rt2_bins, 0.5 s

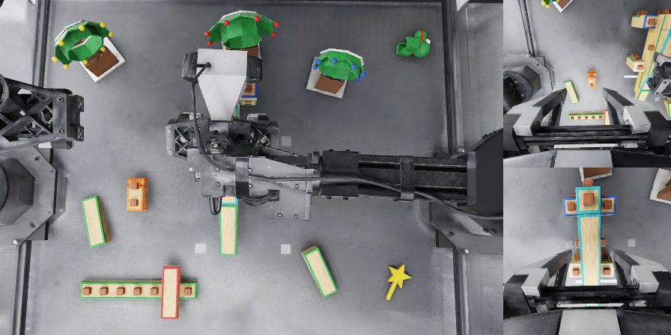R 112 24 155, 41 1 -91, 1 -100 -1, 56. L 80 233 292, 12 0 -99, 0 -100 0, 52. Camera -7 -11 712, 9 -1 -100, 2 -100 1

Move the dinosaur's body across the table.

0 129 128 126 128 128 128 0 128 128 128 128 128 128 21
